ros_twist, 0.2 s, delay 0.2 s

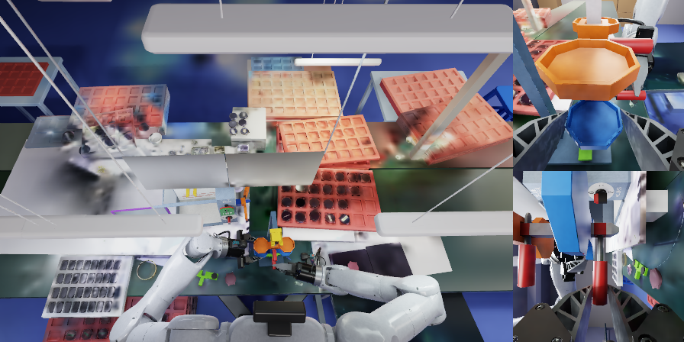R 250 -28 150, 18 98 -1, -1 0 -100, 14. L 305 34 169, 9 -86 -50, -99 -10 0, 56. Camera 30 56 1284, 49 0 -87, 1 -100 1

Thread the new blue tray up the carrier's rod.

right_twist: {linear: {x: 0.017, y: 0.003, z: -0.003}, angular: {x: 0.00, y: 0.00, z: 0.00}}
right_gripper: {position: 0.000}
left_twist: {linear: {x: 0.000, y: 0.000, z: 0.000}, angular: {x: 0.00, y: 0.00, z: 0.00}}
left_gripper: {position: 0.015}
